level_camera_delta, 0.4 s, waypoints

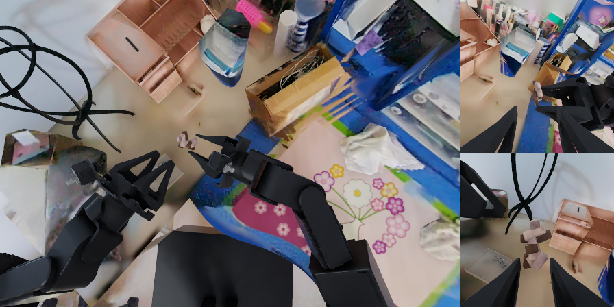R -98 474 96, -88 18 44, 41 -18 89, 34. L -158 431 58, 60 23 77, 76 -46 -46, 45. Camera 630, -7 98 16, 100 7 0

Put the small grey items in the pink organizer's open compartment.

R500497502501500500494 L519506531500500500501
